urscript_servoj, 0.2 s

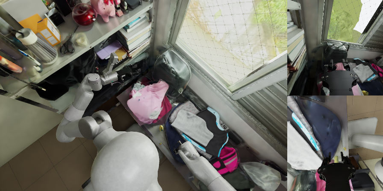R joints 106 44 -134 -125 -105 -57 -5, 269 -166 172, 0 0 -100, -99 12 0, 36. L joints 43 30 -57 -136 -75 41 -12, 358 376 439, 96 -20 -21, -13 -94 30, 38. Camera 119 25 1201, 20 24 -95, 76 -65 0
servoj([1.8522, 0.7763, -2.3332, -2.1762, -1.8410, -0.9891, -0.0928]) # right
rq_move(126) # right
servoj([0.7559, 0.5247, -1.0002, -2.3776, -1.3006, 0.7163, -0.2055]) # left
rq_move(117) # left

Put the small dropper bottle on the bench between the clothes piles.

rq_move(123) # right
servoj([0.7367, 0.5296, -1.0866, -2.3806, -1.3611, 0.7693, -0.1632]) # left
rq_move(119) # left
